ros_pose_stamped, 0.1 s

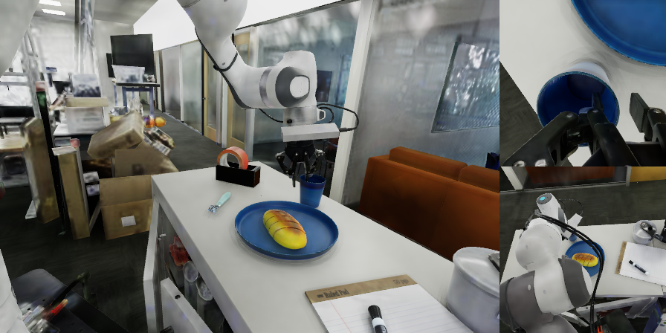R 658 -193 71, 6 -10 -99, -50 86 -12, 32. Camera -36 -402 349, 83 45 -32, 49 -87 5
pose: {position: {x: 0.6579, y: -0.1931, z: 0.0715}, orientation: {x: -0.258, y: 0.964, z: -0.058, w: 0.017}}
gripper: {position: 0.0325}

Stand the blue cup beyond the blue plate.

pose: {position: {x: 0.6576, y: -0.1921, z: 0.0819}, orientation: {x: -0.258, y: 0.964, z: -0.059, w: 0.016}}
gripper: {position: 0.0317}
